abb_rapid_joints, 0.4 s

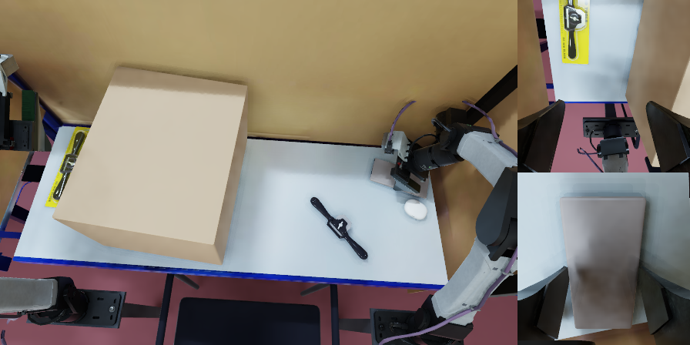R joints -7 121 83 -49 -28 -80, 396 -401 14, 11 46 -88, 96 -29 -2, 76. L joints 10 86 109 -88 5 9, 274 440 307, 43 -1 -90, 0 -100 2, 87. Camera 1 -5 860, 40 0 -91, 6 -100 3
T_ROB_R: MoveAbsJ [-7.5,120.6,82.8,-48.8,-28.0,-79.5], vmax, fine, tool0;
T_ROB_R: g_MoveTo 75.8;
T_ROB_L: MoveAbsJ [10.1,86.1,109.1,-87.8,5.3,9.0], vmax, fine, tool0;
T_ROB_L: g_MoveTo 87.0;

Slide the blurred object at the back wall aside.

T_ROB_R: MoveAbsJ [-8.6,121.3,83.9,-48.5,-28.2,-79.7], vmax, fine, tool0;
T_ROB_R: g_MoveTo 49.9;
